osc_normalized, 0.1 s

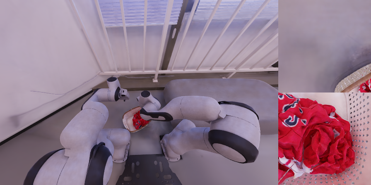R 267 14 244, 7 4 -100, 88 46 8, 33. L 329 243 323, 1 0 -100, -2 -100 0, 78. Camera -107 52 978, 63 0 -78, -2 -100 -1

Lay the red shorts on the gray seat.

[-0.009, 0.019, -0.086, 0.000, 0.000, 0.000, 0.16, 0.000, 0.000, 0.000, 0.000, 0.000, 0.000, -1.00]
